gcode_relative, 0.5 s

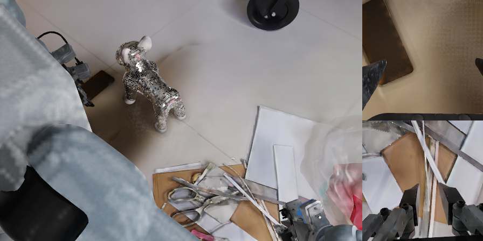R 413 -352 88, 16 47 -87, 95 -32 1, 25. L 288 380 82, 40 -4 -92, -26 -96 -7, 101. Camera -18 -425 1108, 38 41 -83, 74 -67 0

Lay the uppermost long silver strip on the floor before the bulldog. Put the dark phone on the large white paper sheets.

T1 G91 G1 X0.1 Y-4.6 Z-2.2 A0.3 B-0.1 C0.0 S24.5
T2 G91 G1 X4.7 Y63.9 Z-11.2 A-6.6 B-12.8 C19.6 S101.4
